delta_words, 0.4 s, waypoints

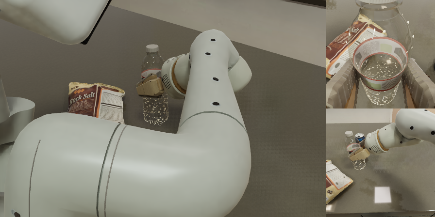R -22 433 863, -48 50 72, 83 0 55, 63. Camera 575, 0 50 87, 100 0 0

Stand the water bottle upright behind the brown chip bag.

R left 5 down 14 away 53 tipaway 0 close 4
